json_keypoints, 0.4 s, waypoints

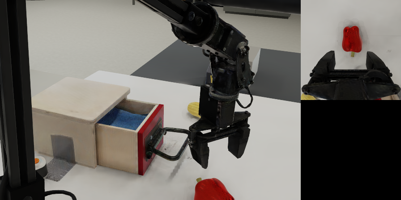R 265 -115 103, 1 1 -100, -78 63 0, 56. Camera -162 -201 399, 81 37 -45, 41 -91 0
{"arm": {"points": [264.5, -115.7, 223.2, 294.7, -138.5, 103.2, 235.7, -90.7, 103.3]}}

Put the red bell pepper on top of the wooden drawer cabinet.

{"arm": {"points": [259.4, -116.5, 176.7, 294.0, -133.0, 56.8, 225.9, -99.1, 56.6]}}
